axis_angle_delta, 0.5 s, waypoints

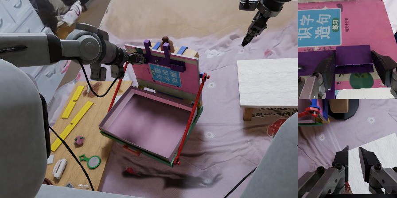R 639 -278 378, 15 35 -92, 93 -36 2, 18. L 647 87 322, 67 -23 -70, 32 95 -1, 50. Camera 1 -193 860, 61 29 -74, 19 -96 -22

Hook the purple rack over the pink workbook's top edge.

right position: 0.0 0.0 0.1; rotation: 0.32 -0.83 -0.45 0.1; gripper: 1.9
left position: 0.3 0.0 -1.6; rotation: -0.85 -0.43 0.29 0.1; gripper: 0.9
